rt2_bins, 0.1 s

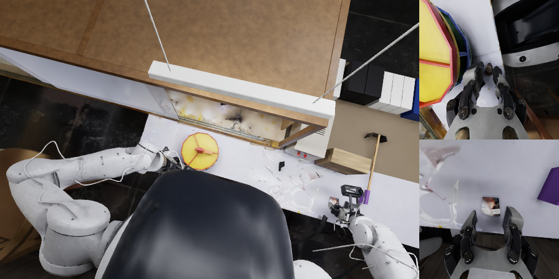R 219 -555 10, 34 3 -94, 10 -99 0, 59. L 190 137 -4, -5 -47 -88, -96 26 -9, 18. Camera 183 0 1027, 17 4 -98, 25 -97 0

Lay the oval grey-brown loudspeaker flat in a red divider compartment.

0 128 128 128 128 128 128 129 128 128 132 128 127 128 255
